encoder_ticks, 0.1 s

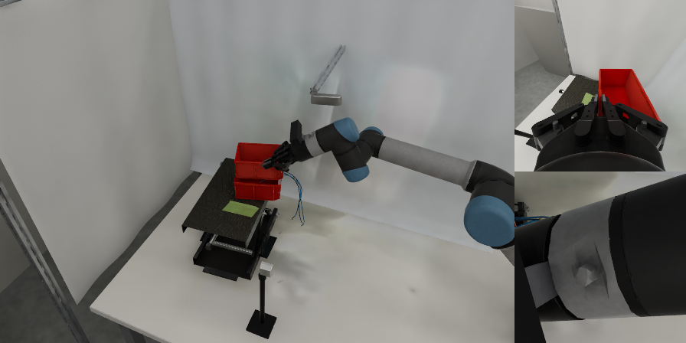R joints -191 -39 40 -145 -70 -21, 993 22 433, 81 19 -55, 29 -95 10, 7. Camera 628 969 1218, 31 -72 -63, -92 -39 -1
-130,1607,2503,395,1256,1809,7

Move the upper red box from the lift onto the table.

-131,1604,2506,392,1256,1808,0
